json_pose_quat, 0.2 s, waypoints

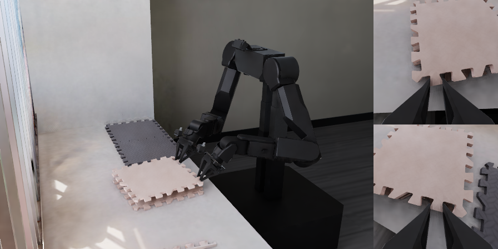R 547 107 49, 65 27 -71, 38 -93 -1, 24. L 519 292 48, 70 -2 -72, -3 -100 0, 24. Base. Camera 1090 1622 801, -34 -88 -34, -93 36 0
{"right": {"position": [0.547, 0.107, 0.049], "rotation": [0.075, -0.908, -0.177, -0.372], "gripper": 0.024}, "left": {"position": [0.519, 0.292, 0.048], "rotation": [0.007, 0.926, -0.015, 0.376], "gripper": 0.024}, "base": [0.000, 0.000, 0.000]}

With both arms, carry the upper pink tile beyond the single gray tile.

{"right": {"position": [0.547, 0.108, 0.052], "rotation": [0.076, -0.906, -0.175, -0.378], "gripper": 0.000}, "left": {"position": [0.519, 0.292, 0.049], "rotation": [0.008, 0.926, -0.016, 0.378], "gripper": 0.000}, "base": [0.003, -0.002, 0.000]}
